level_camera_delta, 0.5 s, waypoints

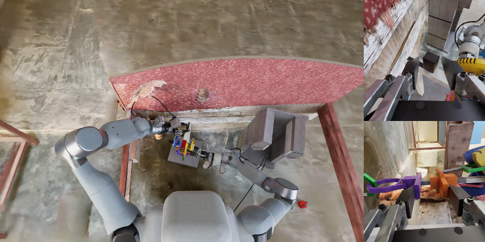R 40 1288 360, -98 1 20, -1 -100 1, 48. L 32 1109 447, 79 58 23, 28 0 -96, 36. Camera 1549, 0 91 40, 100 0 0

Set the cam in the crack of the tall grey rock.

R499504498500500500485 L500500500500500500501
